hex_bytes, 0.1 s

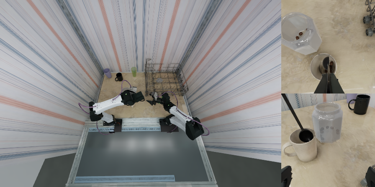R 82 776 388, -87 28 41, 43 1 90, 80. L -79 687 363, -3 76 65, 99 10 -8, 3. Camera 954, -1 87 49, 100 1 0

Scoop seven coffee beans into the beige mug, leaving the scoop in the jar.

8008008008008008001DB85F7CA78F7707FC7E8FFF
